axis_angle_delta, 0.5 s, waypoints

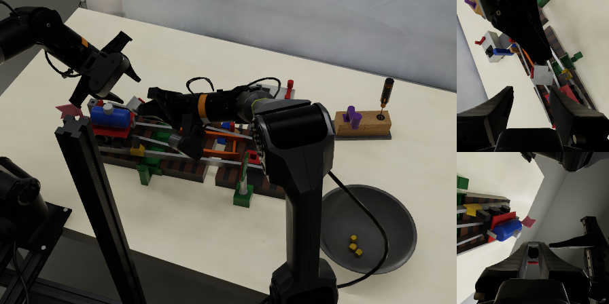R 223 115 205, -12 92 -37, -41 29 86, 13. L 239 167 239, 38 -40 -83, -80 31 -51, 47. Camera -360 -317 960, 57 25 -78, 40 -92 0

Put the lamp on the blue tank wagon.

right position: 0.6 0.3 -0.3; rotation: -0.08 0.45 -0.89 13.4; gripper: 0.0
left position: 5.9 4.1 -1.2; rotation: -0.36 0.49 0.79 16.8; gripper: 4.8
